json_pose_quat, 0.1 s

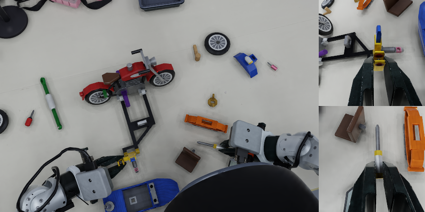R 176 -119 30, 35 61 -71, 87 -50 0, 8. L 206 99 48, 24 -86 -46, -91 -4 -41, 11. Camera 76 54 684, 33 -10 -94, -28 -96 0
{"right": {"position": [0.176, -0.119, 0.030], "rotation": [0.192, -0.801, -0.461, -0.330], "gripper": 0.008}, "left": {"position": [0.206, 0.099, 0.048], "rotation": [0.209, 0.540, -0.662, 0.476], "gripper": 0.011}}

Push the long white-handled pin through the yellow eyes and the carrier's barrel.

{"right": {"rotation": [0.192, -0.801, -0.461, -0.331], "gripper": 0.000}, "left": {"position": [0.206, 0.099, 0.045], "rotation": [0.207, 0.535, -0.666, 0.477], "gripper": 0.000}}
